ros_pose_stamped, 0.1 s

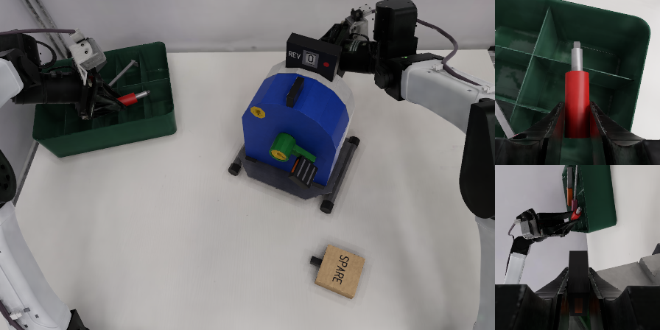R 529 -33 173, 39 88 -26, -10 -24 -96, 16. L 501 337 100, 45 -74 -50, -86 -51 -2, 22. Camera -3 6 703, 50 7 -86, 4 -100 -5
right_pose: {position: {x: 0.5286, y: -0.0329, z: 0.1733}, orientation: {x: -0.777, y: 0.164, z: -0.128, w: 0.594}}
right_gripper: {position: 0.0160}
left_pose: {position: {x: 0.5014, y: 0.3372, z: 0.0996}, orientation: {x: 0.749, y: -0.434, z: 0.437, w: 0.243}}
left_gripper: {position: 0.0219}

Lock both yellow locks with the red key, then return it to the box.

right_pose: {position: {x: 0.5282, y: -0.0321, z: 0.1712}, orientation: {x: -0.778, y: 0.159, z: -0.128, w: 0.594}}
right_gripper: {position: 0.0033}
left_pose: {position: {x: 0.5033, y: 0.3382, z: 0.0933}, orientation: {x: 0.752, y: -0.434, z: 0.434, w: 0.241}}
left_gripper: {position: 0.0000}
